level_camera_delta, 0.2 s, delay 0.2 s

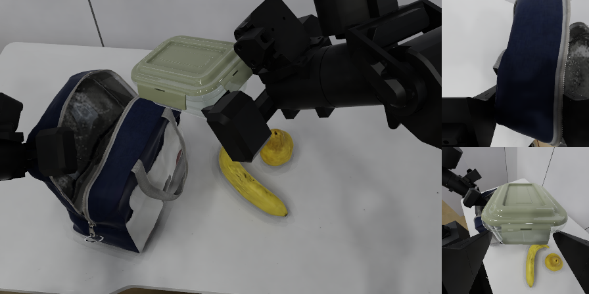R 13 348 326, -65 61 45, 58 1 82, 82. L -256 511 342, 36 75 56, 93 -36 -12, 47. Camera 673, 0 82 57, 100 0 0

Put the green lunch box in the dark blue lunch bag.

R482493493499494499460 L499500501500500500492
